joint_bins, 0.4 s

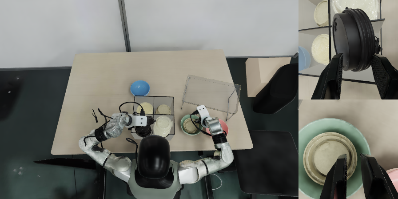R joints -45 -73 18 0 56 72 26, 324 -248 90, 48 22 -85, 43 -90 0, 17. L joints -86 80 -38 -36 -46 63 -60, 246 79 205, 29 -51 -81, -94 1 -34, 34. Camera -122 11 1078, 50 3 -86, 5 -100 -1

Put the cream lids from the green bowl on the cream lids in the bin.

109 136 148 142 117 140 133 57 122 127 117 111 141 133 132 0
